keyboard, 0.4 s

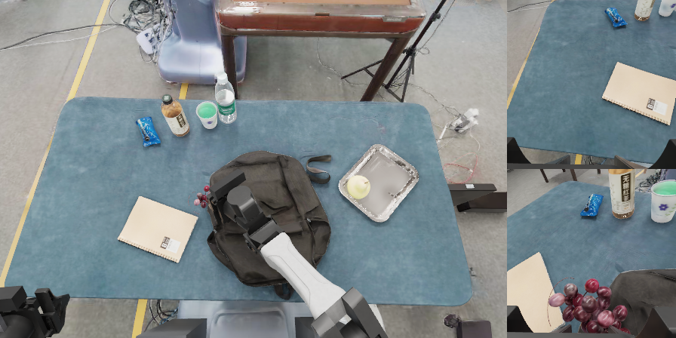R -104 783 216, -65 50 57, 73 22 64, 41. L -424 641 -38, -10 69 72, 99 7 8, 50. Camera 878, 0 92 38, 100 0 0

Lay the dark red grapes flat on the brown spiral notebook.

R> a45 f4 s8 i2 q8 l2 x7 L> x1
